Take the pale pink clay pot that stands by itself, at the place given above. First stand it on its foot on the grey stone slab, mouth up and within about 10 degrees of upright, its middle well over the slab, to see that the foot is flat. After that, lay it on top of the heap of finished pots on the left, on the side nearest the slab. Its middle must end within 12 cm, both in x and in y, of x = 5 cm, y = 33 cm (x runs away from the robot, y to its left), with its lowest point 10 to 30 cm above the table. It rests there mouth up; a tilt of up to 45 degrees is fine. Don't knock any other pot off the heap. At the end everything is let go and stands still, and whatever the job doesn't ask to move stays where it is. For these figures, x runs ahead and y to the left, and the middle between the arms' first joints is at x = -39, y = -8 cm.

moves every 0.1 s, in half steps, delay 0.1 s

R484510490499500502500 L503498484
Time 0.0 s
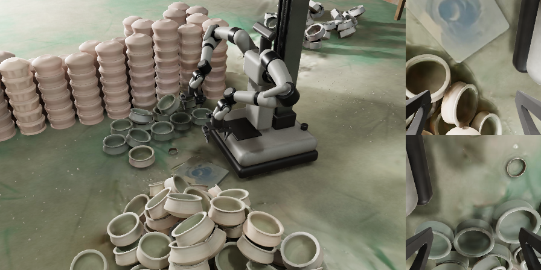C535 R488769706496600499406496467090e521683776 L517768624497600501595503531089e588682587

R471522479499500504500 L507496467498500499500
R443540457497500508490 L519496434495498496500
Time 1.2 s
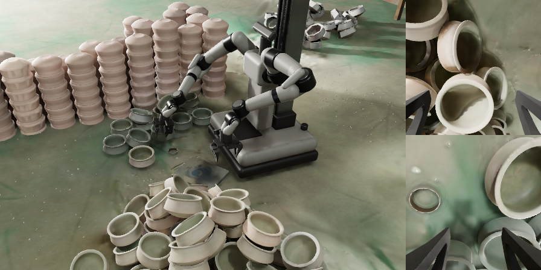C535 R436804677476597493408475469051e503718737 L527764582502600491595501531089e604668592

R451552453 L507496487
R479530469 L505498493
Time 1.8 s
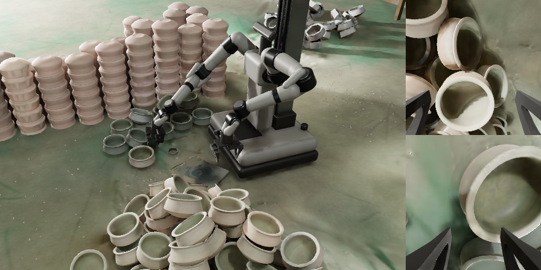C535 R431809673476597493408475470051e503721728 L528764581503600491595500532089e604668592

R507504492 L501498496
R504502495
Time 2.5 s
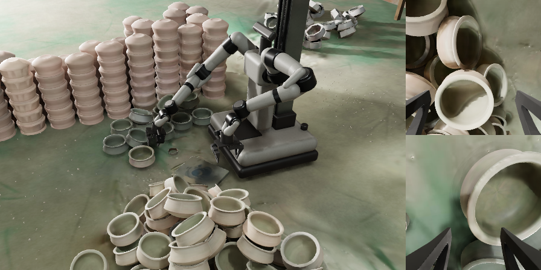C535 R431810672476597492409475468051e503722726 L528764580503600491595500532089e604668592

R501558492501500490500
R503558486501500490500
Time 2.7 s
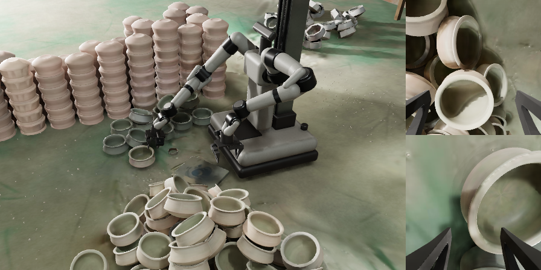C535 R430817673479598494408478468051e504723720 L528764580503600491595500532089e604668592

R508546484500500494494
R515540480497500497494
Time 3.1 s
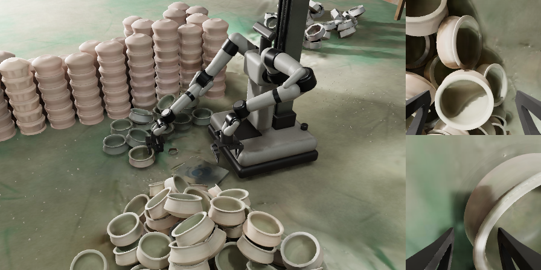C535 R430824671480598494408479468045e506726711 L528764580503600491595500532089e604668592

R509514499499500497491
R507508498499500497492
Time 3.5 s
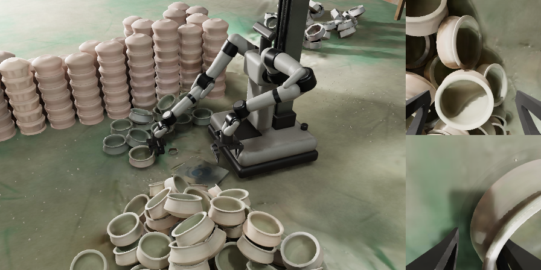C535 R432826671481598494408480467020e507728710 L528764580503600491595500532089e604668592

R499500502499502497480
R494498506500502500487
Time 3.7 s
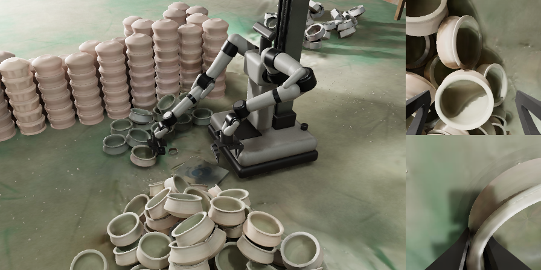C535 R433828671483598494407482468013e507728710 L528764580503600491595500532089e604668592

R496494501499500502487
R496494499499500502487
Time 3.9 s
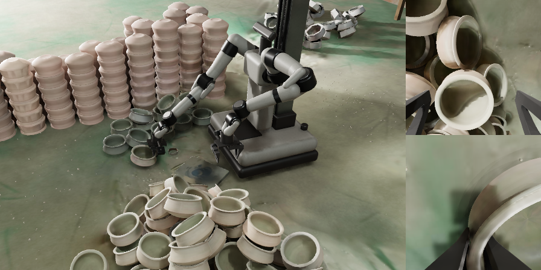C535 R433828671483598494407482467013e507728710 L528764580503600491595500532089e604668592

R494494500
R493496502
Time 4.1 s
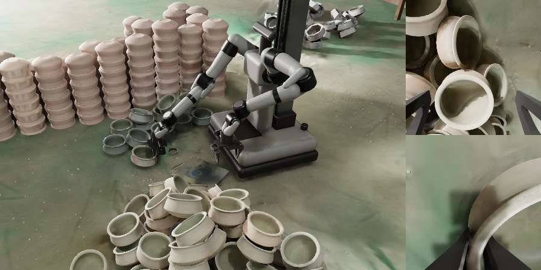C535 R433827671482598493407481468013e507728710 L528764580503600491595500532089e604668592

R498490499
R501482496
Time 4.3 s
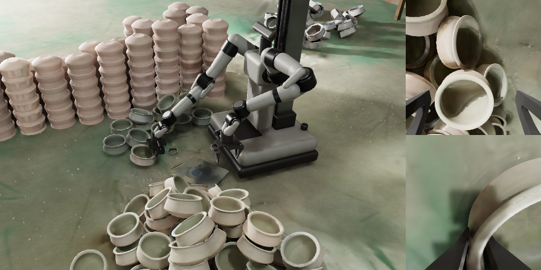C535 R433827671483598494407482467013e506727711 L528764580503600491595500532089e604668592

R496464499
R491446507
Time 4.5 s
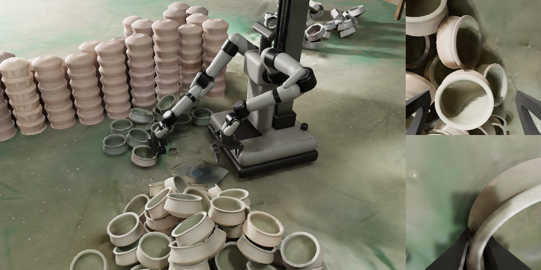C535 R435825669484598492407482466013e505724712 L528764580503600491595500532089e604668592

R495438515
R500436517
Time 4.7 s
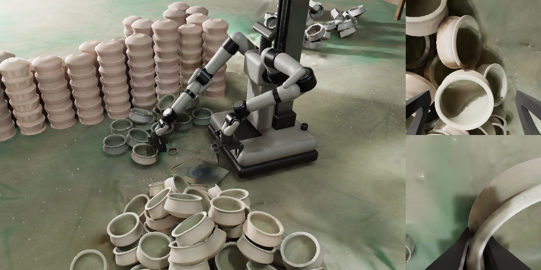C535 R436819669483598493407482467013e504720716 L528764580503600491595500532089e604668592

R498462516
R492488516
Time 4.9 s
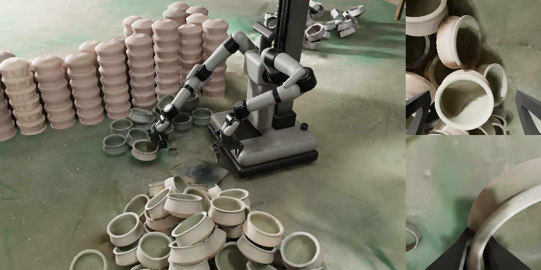C535 R436814668482598492408481467013e503718720 L528764580503600491595500532089e604668592

R495502513
R498502512
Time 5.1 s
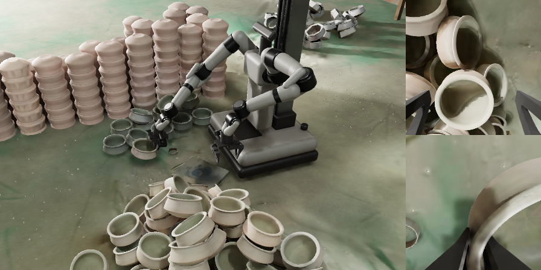C535 R436814669482598492408481467013e503717721 L528764580503600491595500532089e604668592

R498502512
R499502510
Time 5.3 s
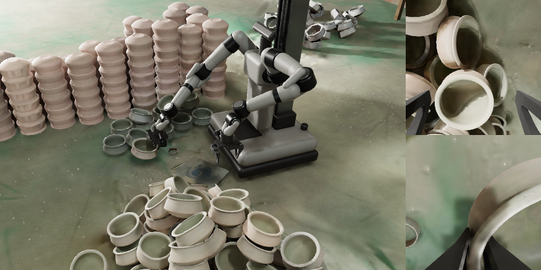C535 R435814670482598493407481467013e503717721 L528764580503600491595500532089e604668592

R499502504
hold
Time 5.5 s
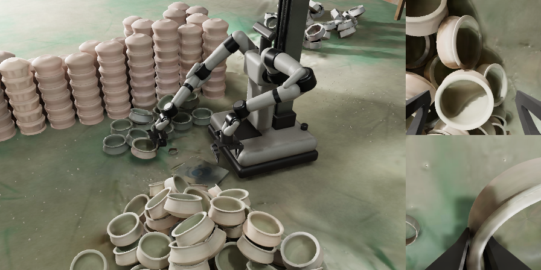C535 R435814671482598493407481468013e503717722 L528764580503600491595500532089e604668592

hold
R519500494
R536500487501500498490
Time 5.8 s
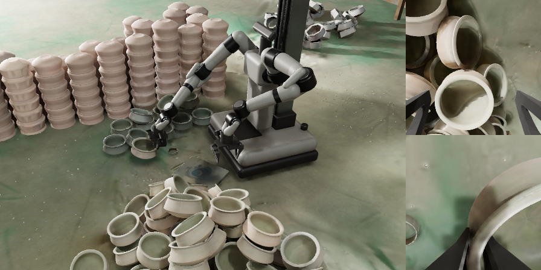C535 R436814671481598494407480468013e503717722 L528764580503600491595500532089e604668592

R571498472502498494490
R593494465503500492490
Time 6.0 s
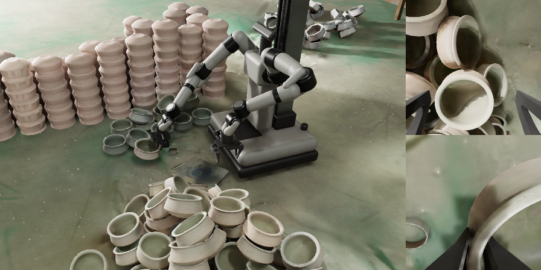C535 R443814668483598495407482468013e503718724 L528764580503600491595500532089e604668592

R616494458501498492490
R621494456501500492490
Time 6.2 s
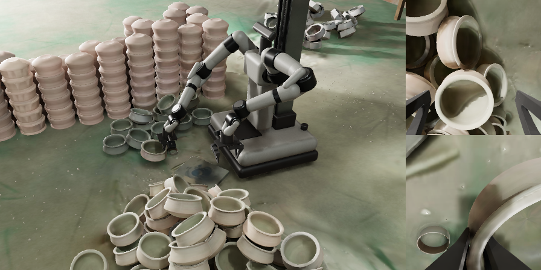C535 R455814664486599495407486467013e503718726 L528764580503600491595500532089e604668592

R623496458503500492490
R627500458503500492490
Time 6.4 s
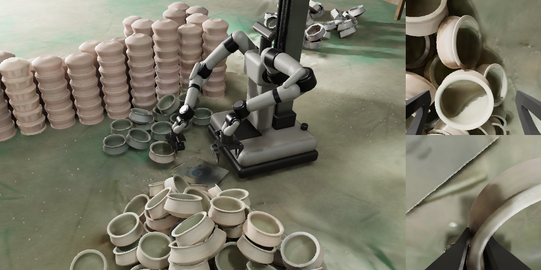C535 R470813660489599498406489468013e504719727 L528764580503600491595500532089e604668592

R632500449501500490490
R638496440500498489490
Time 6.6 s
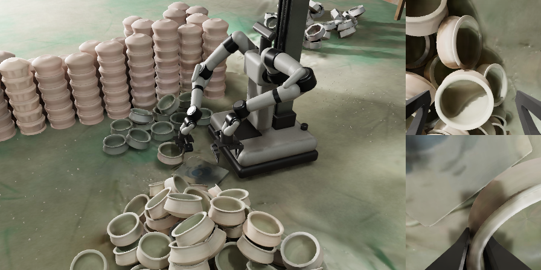C535 R480814657491600499406492468013e505721725 L528764580503600491595500532089e604668592

R636494437500496489490
R635496441500498489490
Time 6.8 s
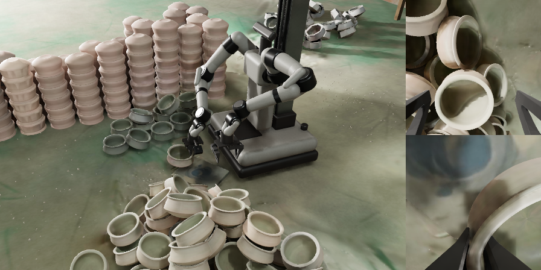C535 R493813652495600500406495467013e507725722 L528764580503600491595500532089e604668592

R613506449499498491490
R598514456498498493490
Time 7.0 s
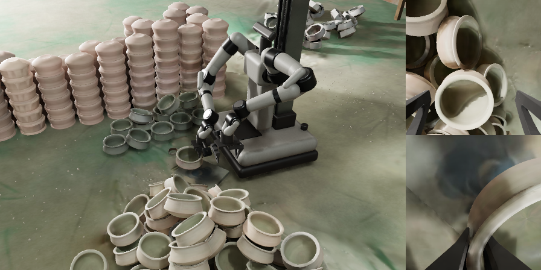C535 R504814647497600500406497467013e510729719 L528764580503600491595500532089e604668592

R566524470
R544532477
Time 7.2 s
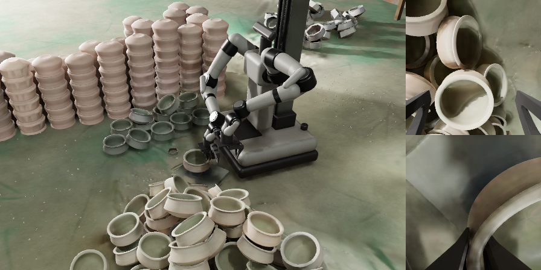C535 R512817645499600500406499467013e513733716 L528764580503600491595500532089e604668592

R524528487
R517520487
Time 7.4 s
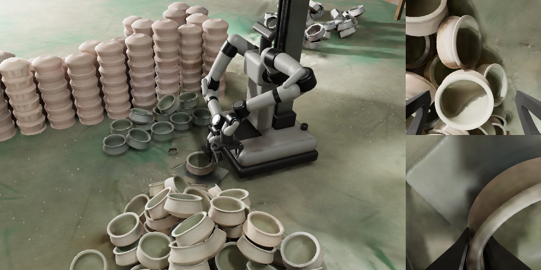C535 R513820645499600501405499468013e514735715 L528764580503600491595500532089e604668592

R512508485496498499532
R507500486496498499532
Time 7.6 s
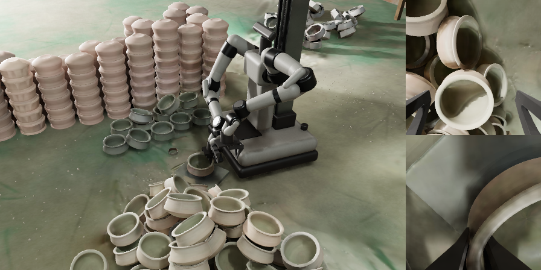C535 R514821645499600502405499468019e515735715 L528764580503600491595500532089e604668592

R507498486496498499526e497492490
R508500490499498497507e496492492
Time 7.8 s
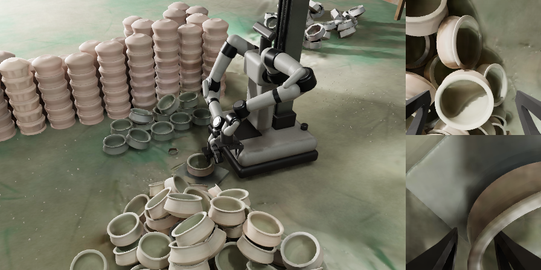C535 R514820644498600500405498468043e515735714 L528764580503600491595500532089e604668592

R507500492
R506502494
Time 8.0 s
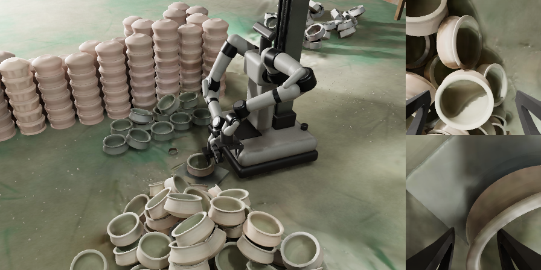C535 R514820643498600500405498467044e514734713 L528764580503600491595500532089e604668592

R508502496
R505502498
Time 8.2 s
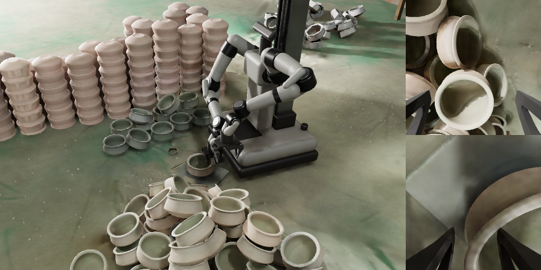C535 R514820643498600500406498467044e514734713 L528764580503600491595500532089e604668592

R504500499
hold
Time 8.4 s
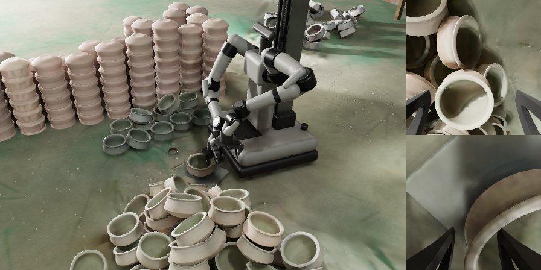C535 R514820643499600500406499467044e515734713 L528764580503600491595500532089e604668592

hold
hold
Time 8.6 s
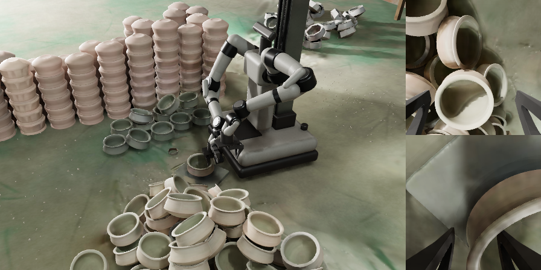C535 R514820643499600500406499467044e515734713 L528764580503600491595500532089e604668592

hold
R500472500
R500444500
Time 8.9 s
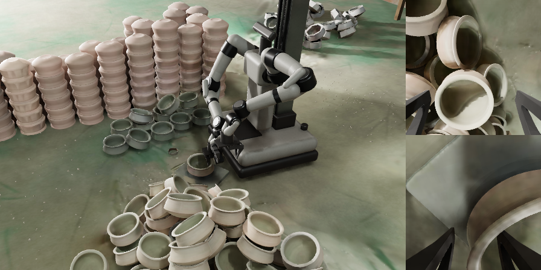C535 R515819643500600500406500467044e514734713 L528764580503600491595500532089e604668592

R487410519 L498512516
R475396542 L494522534
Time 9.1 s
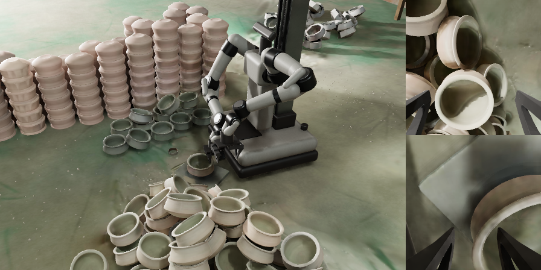C535 R517810642500600498406500465044e511730715 L528764580503600491595500533089e604668592

R450418582 L488544570501500503490
R433442606 L484564607505504504490
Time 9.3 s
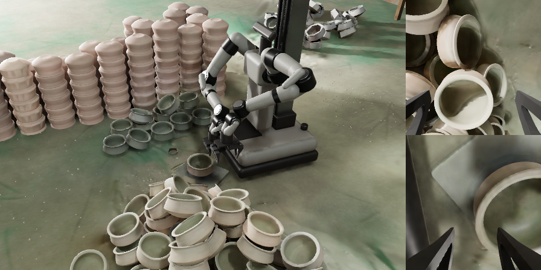C535 R513798650500600498406499465044e507723724 L526768587502600490594502534081e601671591

R428460627506506502500 L485574622508504503487
R427462625504506501500 L482570619508504503493
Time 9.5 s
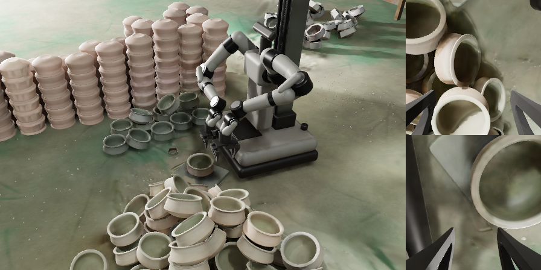C535 R508796660500600500406500466044e505718732 L525773595501600492594502534075e597674590

R429456617 L483570621507504505488
R431454618e506392604 L484570626507504505492
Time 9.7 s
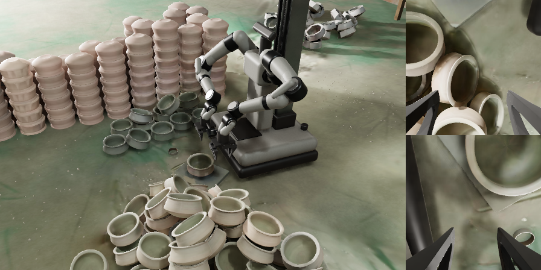C535 R502792670500600499406500466044e504710743 L523780606499600493594503534067e592681588

R432454620e519386598 L484572626508504503489
R431452620 L480572624508504503493
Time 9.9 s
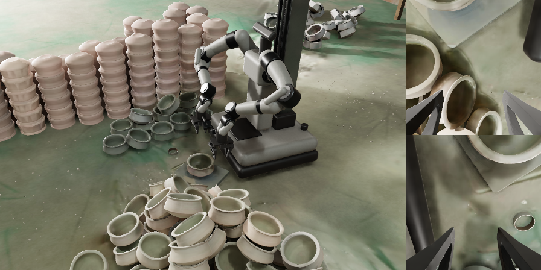C535 R497787681501600499406500466044e506700752 L521786617498600495594504533059e585689588

R437456614 L477576621506502502492
R442458607 L477578615504502501500
